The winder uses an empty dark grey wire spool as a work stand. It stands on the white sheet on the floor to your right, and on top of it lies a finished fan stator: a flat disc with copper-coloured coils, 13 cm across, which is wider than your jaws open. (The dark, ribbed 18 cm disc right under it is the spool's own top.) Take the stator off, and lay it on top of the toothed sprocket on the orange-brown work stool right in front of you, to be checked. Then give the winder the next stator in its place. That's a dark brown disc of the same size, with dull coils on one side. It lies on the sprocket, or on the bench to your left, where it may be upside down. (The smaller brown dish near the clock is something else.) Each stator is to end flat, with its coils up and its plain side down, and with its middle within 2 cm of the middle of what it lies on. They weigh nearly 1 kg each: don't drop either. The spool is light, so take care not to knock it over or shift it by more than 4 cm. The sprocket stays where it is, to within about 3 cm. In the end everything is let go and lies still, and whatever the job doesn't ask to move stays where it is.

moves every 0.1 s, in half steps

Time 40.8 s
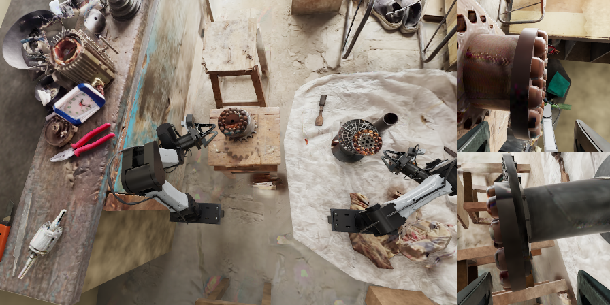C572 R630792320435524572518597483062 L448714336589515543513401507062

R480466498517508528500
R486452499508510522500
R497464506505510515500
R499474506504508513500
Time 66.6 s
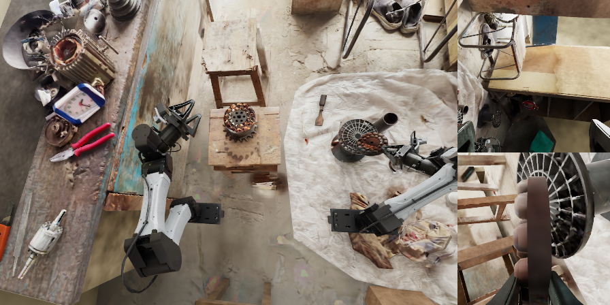C572 R623770322440550563533587463022 L441669337564512576507401510084

R485410538537516539490
R488424534536516535490
R492436531533514531490
R495444528532514526490
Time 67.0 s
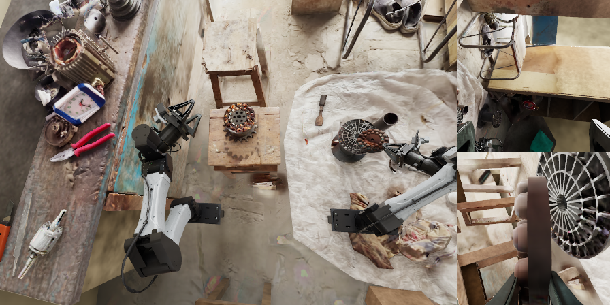C572 R622766324439543566526590465022 L441669337564512576507401510084

R497450526529512522490
R500456524527510519490
R500462520524510515490
R501468518520508512490
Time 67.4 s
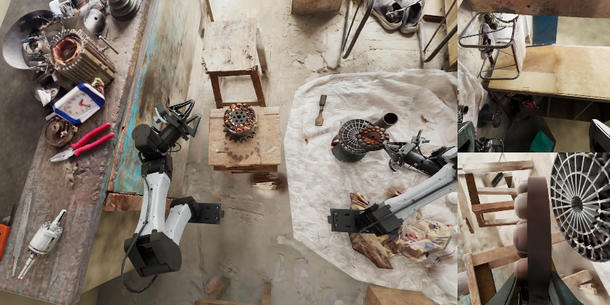C572 R621763325438536570520593469022 L441669337564512576507401510084

R501474514519506510490
R504478513515506507490
R506482511513504505490
R504486511511504504490
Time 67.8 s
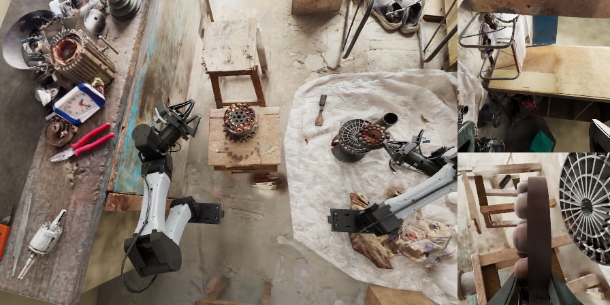C572 R621762325438533571518594472022 L441669337564512576507401510084

R504488509509504504490
R504488509509504504490
R502488509508504503490
R502488509508504503490
